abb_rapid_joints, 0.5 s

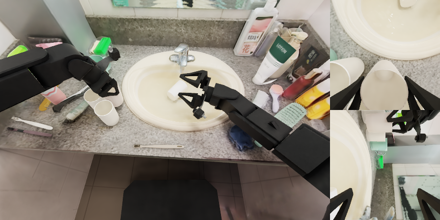R joints -23 27 46 -79 54 -9 -33, 564 -37 100, 39 92 -3, 3 2 100, 99. L joints 52 -52 -70 98 65 -4 -63, 552 220 114, 23 -25 -94, -74 -67 0, 61. Torso joints 42. Base. Camera 217 27 528, 50 0 -87, -1 -100 -1
T_ROB_R: MoveAbsJ [-22.8,27.2,46.3,-79.0,54.1,-9.2,-33.1], vmax, fine, tool0;
T_ROB_R: g_MoveTo 98.6;
T_ROB_L: MoveAbsJ [51.8,-51.6,-69.9,98.2,65.3,-3.6,-62.5], vmax, fine, tool0;
T_ROB_L: g_MoveTo 61.4;
Set_torso [41.7];
Set_base [0.0,0.0,0.0];

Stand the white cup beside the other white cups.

T_ROB_R: g_MoveTo 100.0;
T_ROB_L: MoveAbsJ [50.4,-52.1,-69.9,97.9,63.9,-4.2,-60.4], vmax, fine, tool0;
T_ROB_L: g_MoveTo 55.9;
